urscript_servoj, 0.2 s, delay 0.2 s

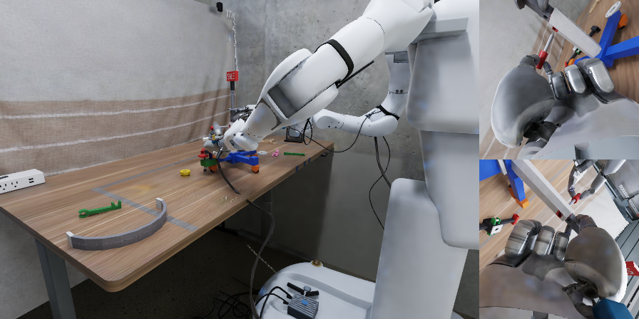R joints -55 -26 -37 -119 -2 -24 -30, 565 18 209, 52 81 -29, -84 54 2, 14, tips -46 -150 231, -44 -171 231, -20 -142 134, 1 -143 131, 21 -149 123. L joints 21 62 72 -108 -110 -13 10, 605 93 173, 38 -83 39, 46 -19 -86, 11, tips -61 155 216, -61 175 217, -32 149 122, -11 151 120, 9 157 112. Camera -16 916 329, 50 -82 -27, -85 -52 0
servoj([-0.9605, -0.4537, -0.6394, -2.0792, -0.0363, -0.4103, -0.5253]) # right
rq_move(216) # right
set_thumb([-0.046, -0.150, 0.231]) # right
set_index([-0.044, -0.171, 0.231]) # right
set_middle([-0.020, -0.142, 0.134]) # right
set_ring([0.001, -0.143, 0.131]) # right
set_little([0.021, -0.149, 0.123]) # right
servoj([0.3705, 1.0866, 1.2495, -1.8839, -1.9226, -0.2264, 0.1825]) # left
rq_move(225) # left
set_thumb([-0.061, 0.155, 0.216]) # left
set_index([-0.061, 0.175, 0.217]) # left
set_middle([-0.032, 0.149, 0.122]) # left
set_ring([-0.011, 0.151, 0.120]) # left
set_little([0.009, 0.157, 0.112]) # left

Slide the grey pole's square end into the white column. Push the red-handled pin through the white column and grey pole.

servoj([-0.9605, -0.4537, -0.6394, -2.0828, -0.0363, -0.4168, -0.5247]) # right
rq_move(255) # right
set_index([-0.044, -0.170, 0.231]) # right
servoj([0.3759, 1.0784, 1.2532, -1.9005, -1.9099, -0.2399, 0.2033]) # left
rq_move(255) # left
set_thumb([-0.061, 0.154, 0.216]) # left
